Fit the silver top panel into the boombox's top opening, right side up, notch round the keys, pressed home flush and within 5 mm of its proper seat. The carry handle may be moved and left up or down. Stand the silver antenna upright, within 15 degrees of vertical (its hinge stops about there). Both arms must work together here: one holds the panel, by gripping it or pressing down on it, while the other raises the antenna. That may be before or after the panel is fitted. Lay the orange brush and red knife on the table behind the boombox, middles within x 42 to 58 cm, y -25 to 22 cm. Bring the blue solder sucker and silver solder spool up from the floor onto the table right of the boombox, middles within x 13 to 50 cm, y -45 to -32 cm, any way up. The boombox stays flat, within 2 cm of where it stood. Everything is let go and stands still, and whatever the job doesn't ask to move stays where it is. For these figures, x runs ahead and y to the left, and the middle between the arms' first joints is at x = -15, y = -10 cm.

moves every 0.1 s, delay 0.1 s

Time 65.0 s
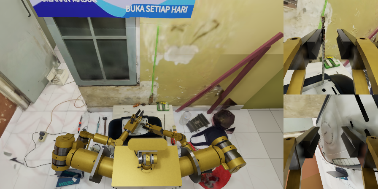C555 R499844397425548545541588475040e609797297 L500813421550509586584470454026e390781349

R501504499 L514497503503503504500
R501504498 L514497504503503504500
R501503498 L514497503503503504500
R502503499 L515496503503503504500
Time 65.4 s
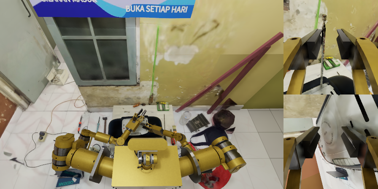C555 R499844397425548545541588475040e609797297 L505813422553509584583477450026e393779351

R501504499 L514497503503502504500
R501503498 L509497502502501503500
R501503498 L501495496500501501540
R501504498 L495493492500501500540
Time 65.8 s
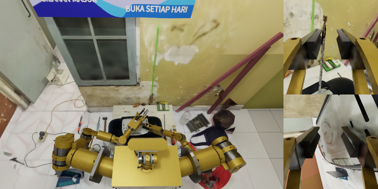C555 R499844397425548545541588475040e609797297 L510811423555509583583482447032e396778353

R501504499 L492493492500500500540
R501503499 L491493492500500500532
R501503498 L491492491500500500520
R501503498 L491493491500500500510
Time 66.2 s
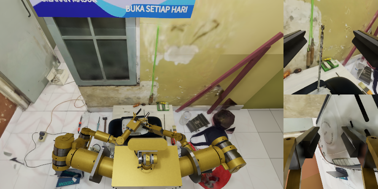C555 R499844397425548545541588475040e609797297 L508807419556508582582482446082e392778353

R502503499 L492493491
R501504499 L492494493
R501503499 L495497496
R501503498 L498500499
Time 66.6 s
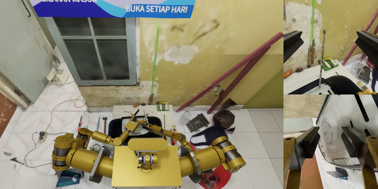C555 R499844397425548545541588475040e609797297 L505805416556508582582482446087e389778353

R503510496
R501505498
R501504498
R501503498
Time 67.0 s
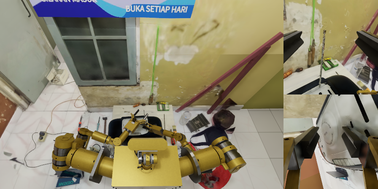C555 R499844397425548545541588475042e609797297 L504805416556508582582482446087e388778352

R501504498
R501504498
R501504498
R501503499
R501503498
R501504498
R501504498
R501504498 L496504496e498503496
R501504498 L485514482499499500500e491511485
R501504498 L471527463498498500500e481520469
R501503498 L461536445497497500500e473525455
R501503498 L453537432496497499500e467525445
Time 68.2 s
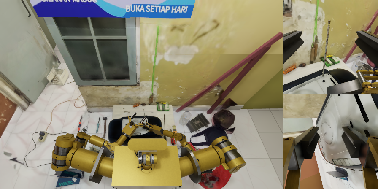C555 R499844397425548545541588475042e609797297 L496810406554508584583481448087e383783344

R501504498 L450532424494497498500e462520440
R501504498 L449524425494497498500e462513440
R501504498 L454515433494497498500e466506446
R502503498 L463509446494498498500e472501458
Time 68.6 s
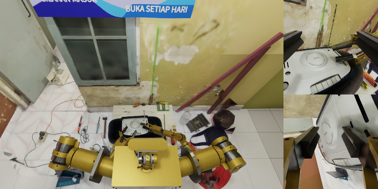C555 R499844397425548545541588475042e609797297 L477819378550510586585476453087e370790323

R502503498 L477504466496499499500e482499474
R501504498 L490503486e493499489
R501504499 L497502497
R501504499
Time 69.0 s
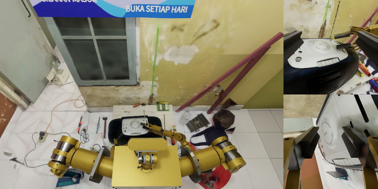C555 R499844397425548545541588475041e609797297 L469820366549514586585472456087e364790312

R501503498
R501503498
R501504498
R501504498
R502503499
R502503499
R501504498
R501504498
R501504498
R501504498
R501503498
R498499500
R495494502
R494493503
R499490500500500500518
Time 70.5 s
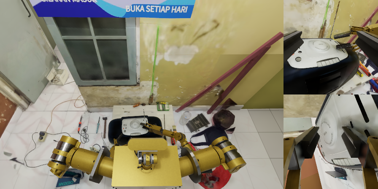C555 R499844397426550545543587475041e608797298 L469820366549514586585472456087e363790312

R504488498500500500517
R506488496500500500512
R507488496
R507488496
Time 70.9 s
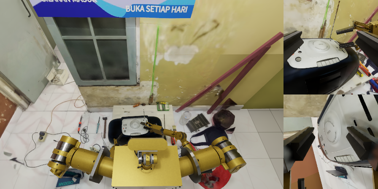C555 R500839396426550544543587475058e607797297 L469820366549514586585472456087e363790312

R507488496
R506488496
R506489496
R504494498
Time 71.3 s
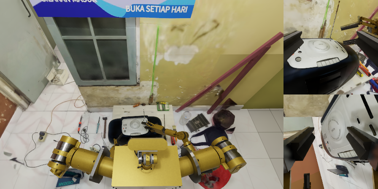C555 R502834394425550544543587475058e608797295 L469820366549514586585472456087e363790312

hold
hold
hold
R498501497500499499500e501500502
R493502490500496498500e504501506
